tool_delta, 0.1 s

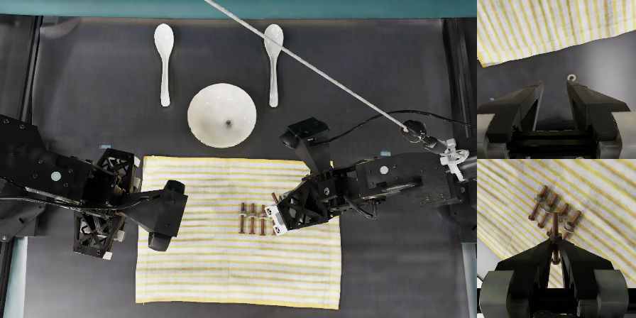R 73 722 111, -48 88 -6, 78 45 44, 4. L -194 686 105, 0 100 -1, -23 -1 -97, 24. Camera 797, -1 96 27, 100 1 0

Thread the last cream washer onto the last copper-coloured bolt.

R488504511484494514496 L483511514500500505501
